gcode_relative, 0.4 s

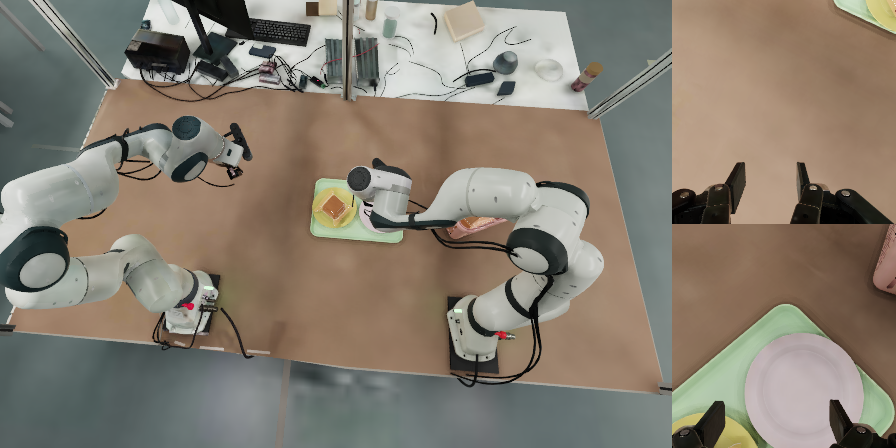R 389 -136 159, 31 -25 -92, -66 -75 -1, 88. L 423 381 243, 25 -5 -97, -84 -51 -19, 46. Camera -146 -16 1266, 35 2 -94, 8 -100 1

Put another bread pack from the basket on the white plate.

T1 G91 G1 X3.5 Y-47.0 Z10.6 A1.8 B3.1 C-1.1 S87.8
T2 G91 G1 X0.0 Y0.0 Z0.0 A0.0 B0.0 C0.0 S46.1
